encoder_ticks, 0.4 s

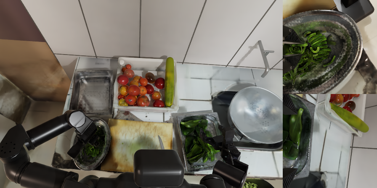R joints 20 -9 -30 -154 10 68 52, 381 -336 150, 80 21 -56, 26 -97 2, 103. L joints -113 79 -125 -125 -46 -68 -52, 252 326 74, 2 5 -100, 49 87 5, 23. Camera 4 47 1186, 48 2 -88, 7 -100 2
2278,1951,1712,300,2156,2825,2643,103,758,2944,631,623,1528,1273,1453,23

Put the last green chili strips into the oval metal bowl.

2278,1951,1712,300,2156,2825,2643,103,800,3078,662,587,1558,1284,1410,22
